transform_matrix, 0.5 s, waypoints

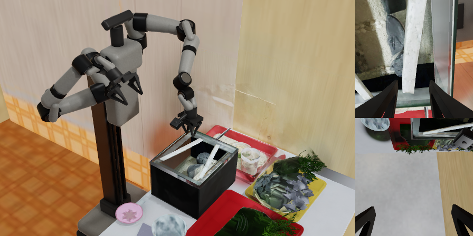R 281 -247 508, 78 2 -63, -1 100 2, 89. L 408 -25 253, 2 -2 -100, -98 18 -2, 37. Camera 1196 -1263 1337, -47 68 -56, 82 57 0
right matrix: -0.628 -0.008 0.778 0.281 0.011 1.000 0.019 -0.247 -0.778 0.020 -0.628 0.508; gripper: 0.089
left matrix: -0.180 -0.983 0.018 0.408 -0.983 0.180 -0.025 -0.025 0.021 -0.022 -1.000 0.253; gripper: 0.037

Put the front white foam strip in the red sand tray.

left matrix: -0.286 -0.958 -0.001 0.408 -0.958 0.286 -0.004 -0.050 0.004 -0.001 -1.000 0.199; gripper: 0.038
